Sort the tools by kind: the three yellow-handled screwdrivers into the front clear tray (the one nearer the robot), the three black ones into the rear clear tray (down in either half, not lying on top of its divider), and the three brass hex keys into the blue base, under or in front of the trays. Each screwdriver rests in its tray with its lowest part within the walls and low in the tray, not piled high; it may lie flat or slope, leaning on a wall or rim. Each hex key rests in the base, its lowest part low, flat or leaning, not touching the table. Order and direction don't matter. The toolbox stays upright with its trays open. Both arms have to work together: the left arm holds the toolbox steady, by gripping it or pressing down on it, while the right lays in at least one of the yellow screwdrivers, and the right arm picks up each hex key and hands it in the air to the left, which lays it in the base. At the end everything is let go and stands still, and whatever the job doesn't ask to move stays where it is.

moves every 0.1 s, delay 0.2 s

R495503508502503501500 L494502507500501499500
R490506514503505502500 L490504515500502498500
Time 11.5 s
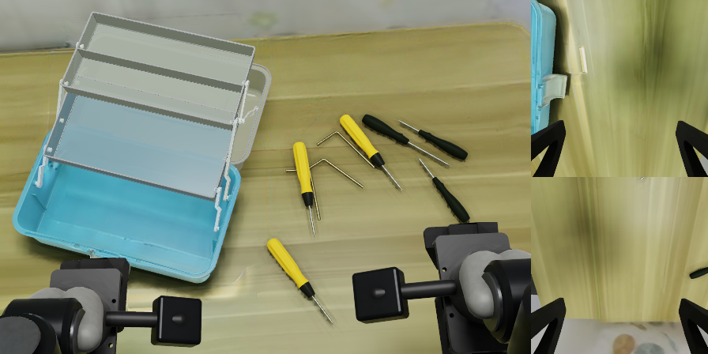C566 R550663284500600500496500600089e605577230 L461673279501600499501499400089e407586225

R485510516504508504500 L482507524499503496491
R485514514504511506500 L480509526498505493491
R487514511503511506500e496514516 L481509523498504493495e500497500
R488515508502510505485e495513514 L481509521498504494467e501500503
R488513509504510504485 L483508525499505493467
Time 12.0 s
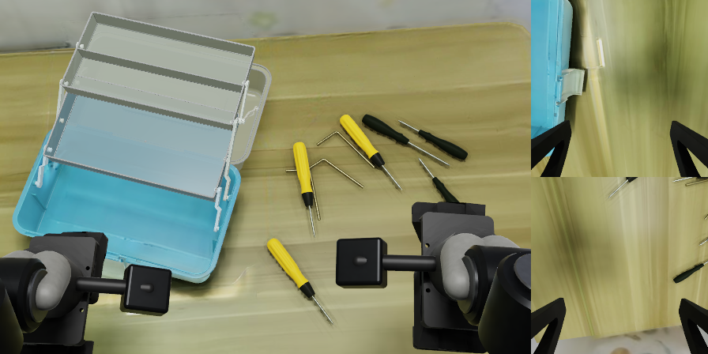C566 R544666292494599509509491599089e605583236 L453676288507600498495498400079e406586224

R485513511505510506492 L484507530499506492479
R490513501501506504500 L490507516498504494500
R490514499500506504485 L492507515498504494500
R488514503502509505485e497516507 L491507521499506492500
R485519504503510507492e496520507 L480509530500505492500
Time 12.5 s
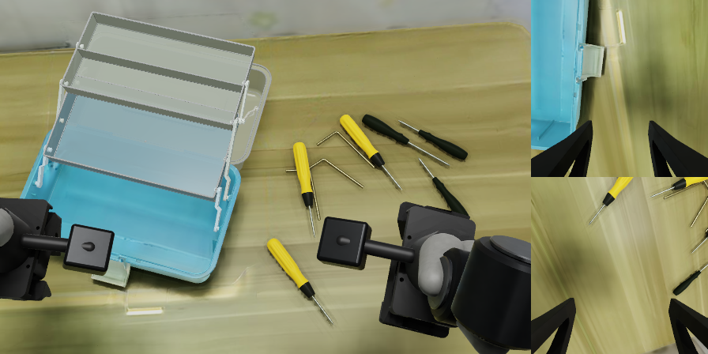C566 R539671297489598518525485596070e604592241 L442680299516599495488497401044e406588227

R489514501501506505500 L490508516499503494500
R488514500501506506487 L494510515499504494500
R486515503503509507487 L494511521499507492500
R485521501503510508493 L483514526499505492500
R482526498502511510500 L490520516499504494500
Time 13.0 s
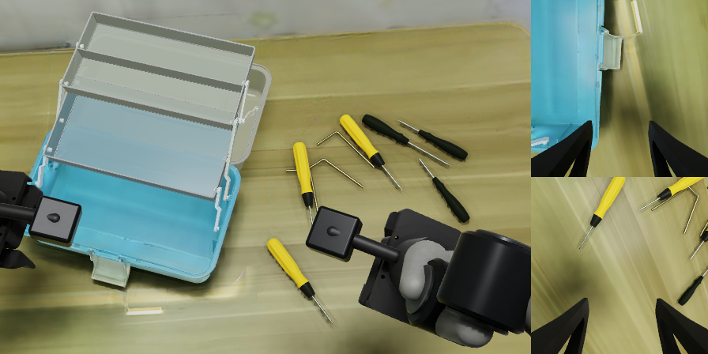C566 R535676300484595526540482590048e603601243 L435684309526596493479498402044e407596232

R481528501504513512500e497532495 L500525508500503496500
R479530499504514514500 L508517502500503497500
R480531498503515514500 L506506501
R480531498503514514500 L503498504
R477533493502513514500 L501496505
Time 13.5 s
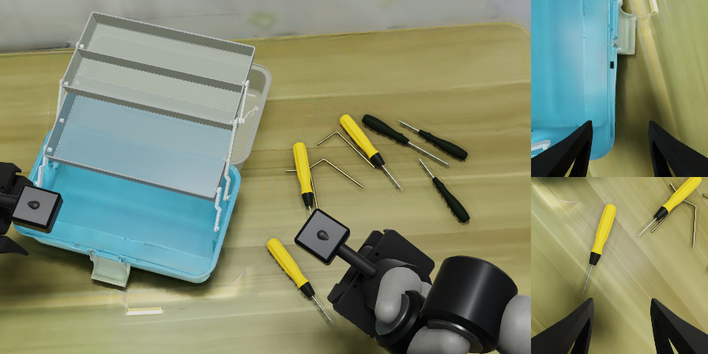C566 R527688302474588540562483577044e602617240 L430693314532594490475498403044e411606238

R481527485498507510500e484548471 L501497503
R485518494499506509500 L501498502
R487512503502506509500
R487514505503507510500
R492515500500505507500e485525480
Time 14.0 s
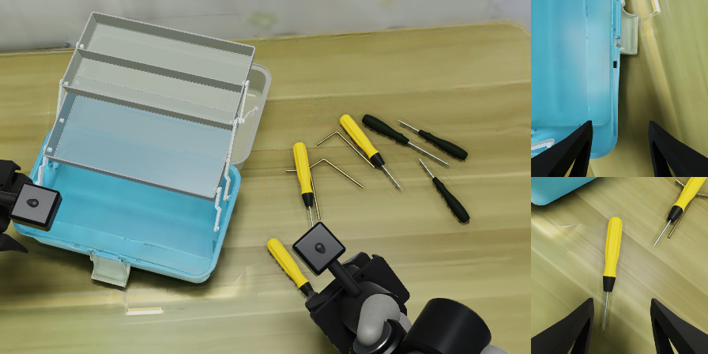C566 R521698302467581548576493565044e596643227 L430693315532594491475499403044e411606238

R494510503500503504500e483524483
R491508500499501504500
R489507499499500504500
R493506501e487513492
R494506501e485516490
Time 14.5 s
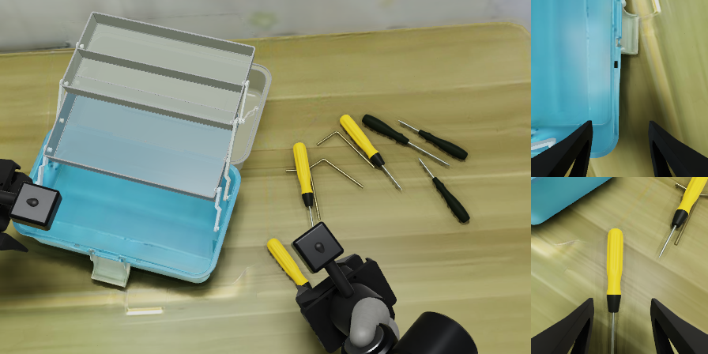C566 R518703304464577552581498559044e591651221 L430692315532594491475499403044e411606238

R493506499498501502500
R492503500499501503500
R495503502
R497504501e489510492
R497503500e490509492
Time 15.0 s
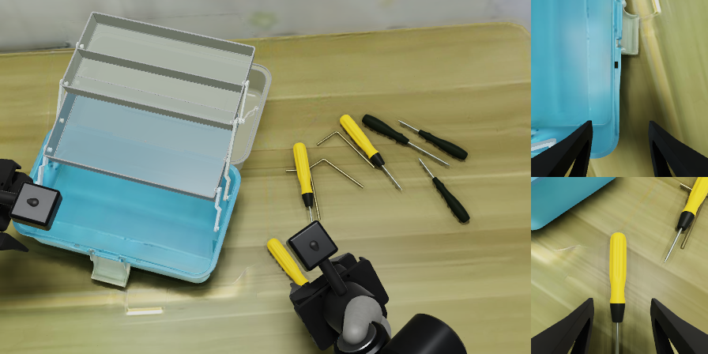C566 R517705305464577553581499558044e587655219 L430692315532594491475499403044e411606238

R496503497
R495499498
R495499498
R495499498
R496499498
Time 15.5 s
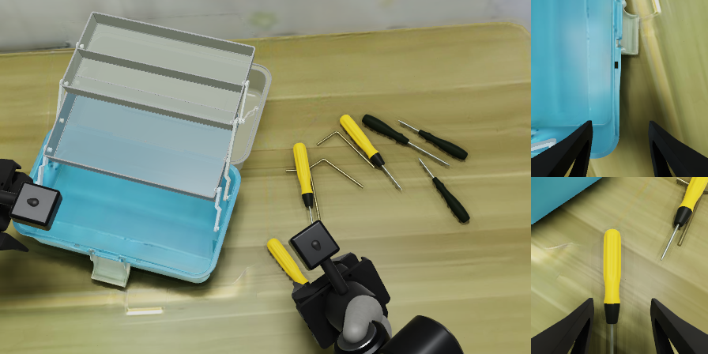C566 R517707305465577553582498557044e584658217 L430692315532594491475499403044e411606238

R497500499
R498500499
hold
hold
hold
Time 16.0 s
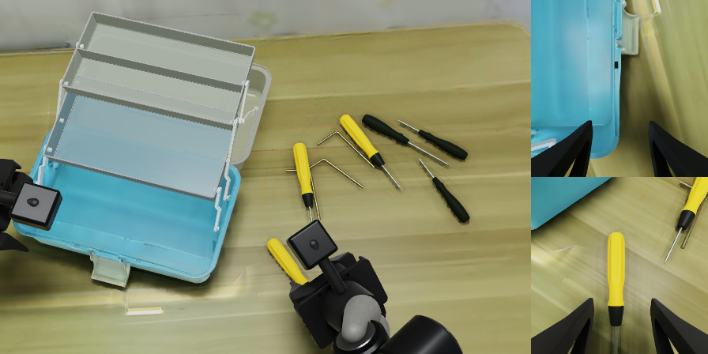C566 R517706305464577553582499557044e584658217 L430692315532594491475499403044e411606238

R499502500 L500501500
R498504500 L500502500
R497504502500500500495 L501503500
R497505502500499500495e490507496 L501503501
R498505503e489508495 L501503500
R499505502 L501503500
R499504503 L501504500
R500504504 L501504500
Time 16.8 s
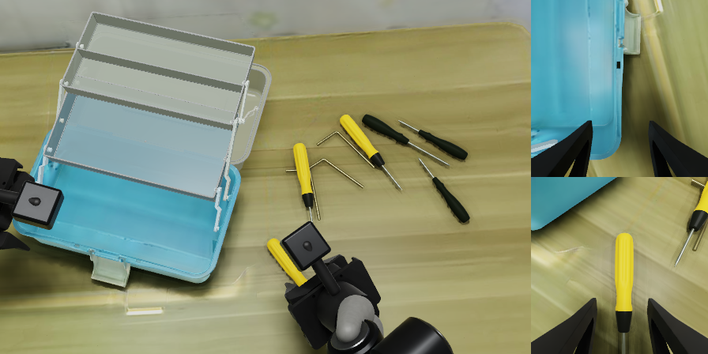C566 R514708305462577551581501559040e581660215 L430693316532594491474499403044e411607239

R500505505 L501504500
R498504505e492505499 L501504500
R497503506502500500495e491505498 L501505500
R497504504501500500495 L501505500
R501507503 L501505501
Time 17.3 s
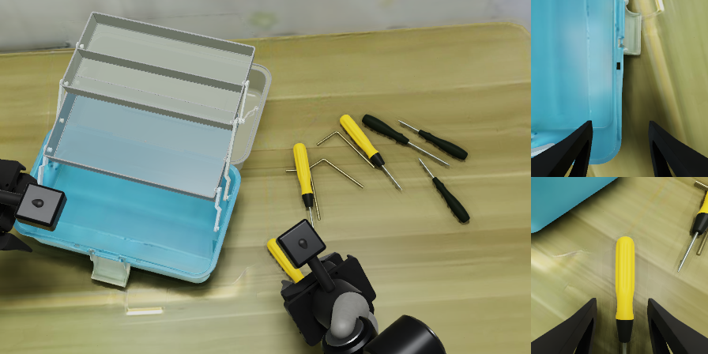C566 R513709307462577552581500559039e579661216 L431695316532594490474499403044e412608239

R500504505 L501505501
R498503506 L501505501
R497502506 L501505500
R497502506e492504500 L501506500
R497502506e492504500 L501505500
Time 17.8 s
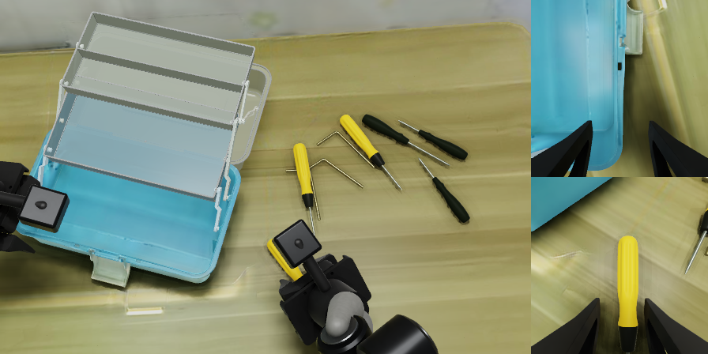C566 R512712307462577551581501558035e577662216 L431697316532594490474499403044e412609240

R498504505 L501505500
R501507504 L500505500
R500505505 L500506501
R500502505 L501505500
R499502506 L502505500
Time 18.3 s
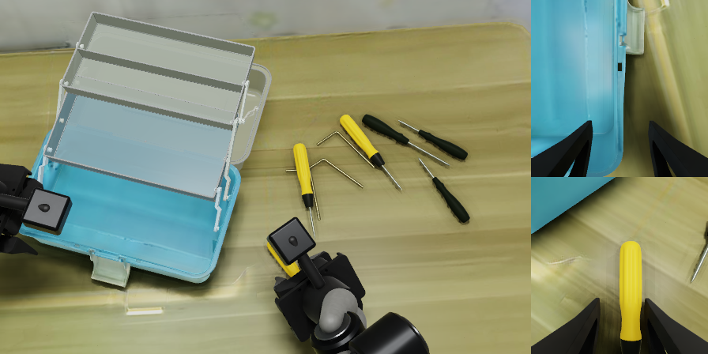C566 R511714308462577551581501559035e574663216 L431699316532594490474499403044e413611240

R499502507 L501505500
R499502506 L501505500
R498501505 L500505500
R498502505 L500504500
R500500500500500500500 L500500500
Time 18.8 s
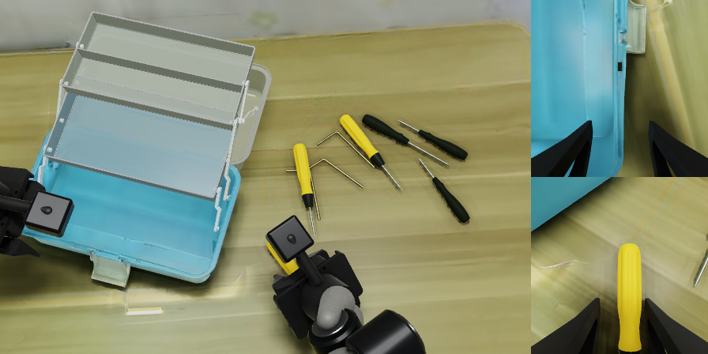C566 R510715309462577551581501558035e573663217 L431701316532594490474499403044e413612241

R500500500 L500500500
hold
hold
R501500501500500500465 L500500500500500500460
R501499501500500500465 L500500500500500500460
R501499501500500500479 L500500500500500500469
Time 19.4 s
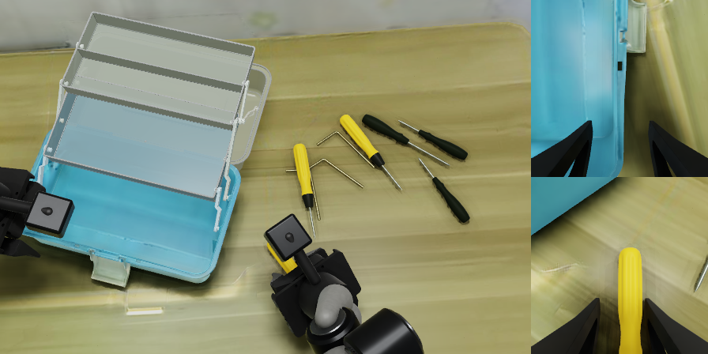C566 R510715310462577551581501558028e573664217 L431701316532594490474499403038e414612241

R501500500500500499484 L500500500500500500490
R501500500500500499484 L500500500500500500494
R501499500500500500484 L500500500500500500494
R501500500 L500500500500500500494
hold
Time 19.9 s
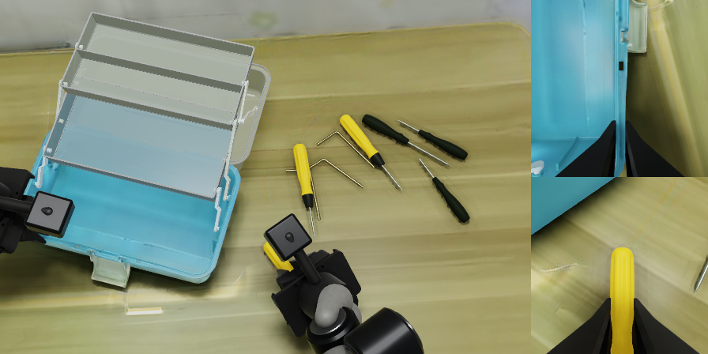C566 R510716310462577551581501558017e573663217 L431701316532594491474499403007e414612241

hold
R499489500
R499480500
R498462505504495497490
R499452508506491494490
R490444515508488493490
R482445519508486493490
R473454527508486493490
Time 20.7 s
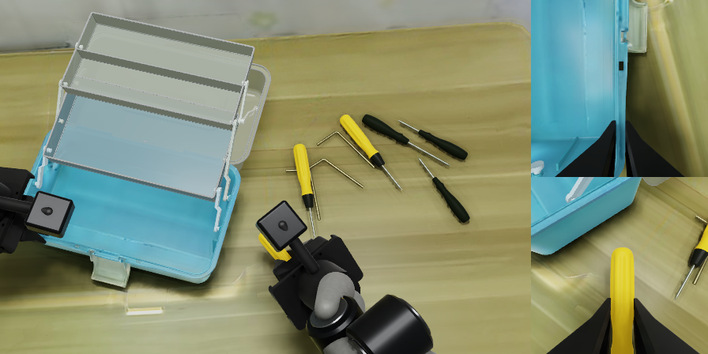C566 R508701311461577550576496565017e575660223 L431701316532594491474499403007e414612241

R468459535509487493490
R469474535507489494490
R471483530506490495490
R472488529506491495490
R479490520505494497490
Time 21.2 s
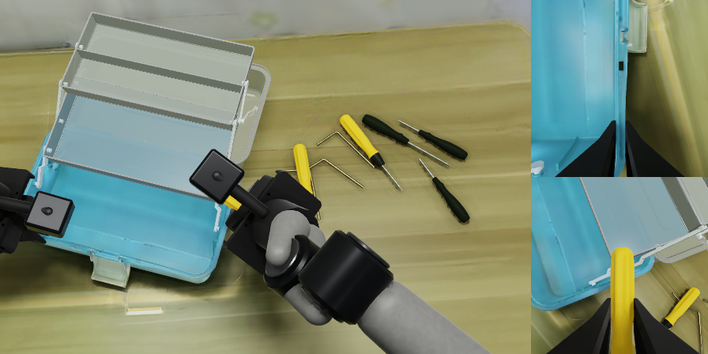C566 R494683322458576549559481579017e573649244 L431701316532594491474499403007e414612241

R479490521505494498490
R475494523505492497490
R470494527506491496490
R477490520506494498490
R477494519505493498490
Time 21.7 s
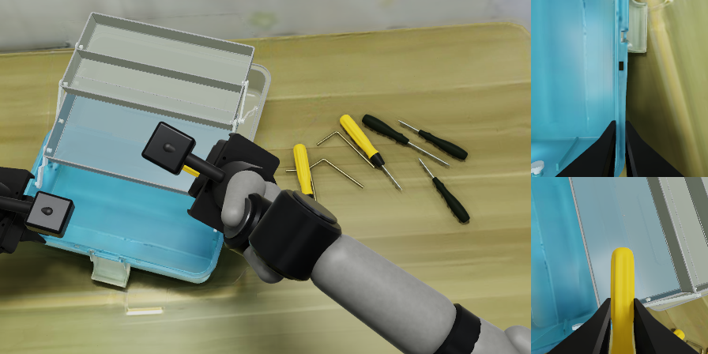C566 R483682332457576549547473584017e566642255 L431701316532594491474499403007e414612241

R474501522505492497490
R470501526506491496490
R476495517505493498490
R479502514504493498490
R482511515504493497490
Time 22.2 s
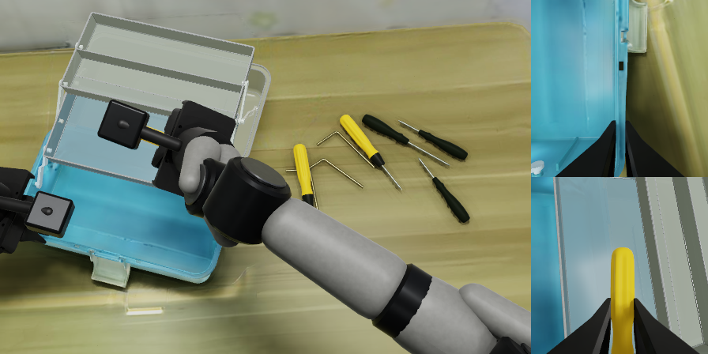C566 R471682342456575549536465586017e556635262 L431701316532594491474499403007e414612241

R483515514504494497490
R483508510504494498490
R486503508503495499490
R491505506502497499490
R494507504
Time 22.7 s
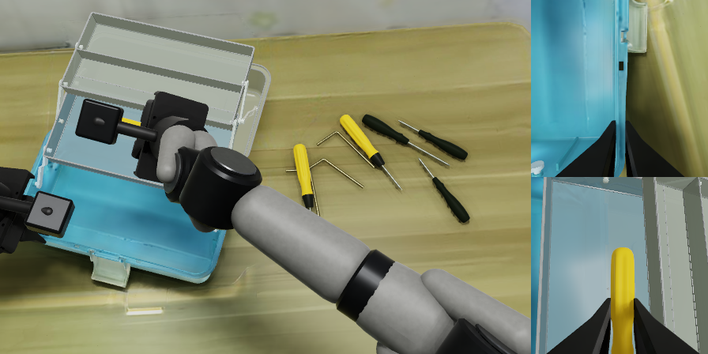C566 R465687348455575549527459587017e547632265 L431701316532594491474499403007e414612241

R496506503
R497504503
R498505502
R498506502
R498505502
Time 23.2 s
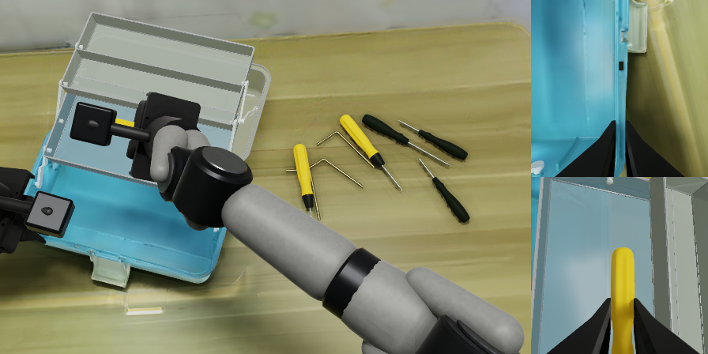C566 R462690349454575548524458587017e543631265 L431701316532594491474499403007e414612241

R497505502
R497503503
R498501502501500501514
R499499502501500501509
R499499502501500501508
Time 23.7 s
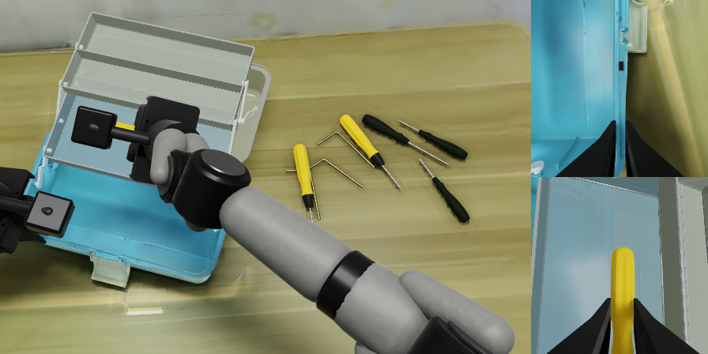C566 R462693349454575548524458588017e542632265 L431701316532594491474499403007e414612241

R499499502
R498499501
hold
hold
hold
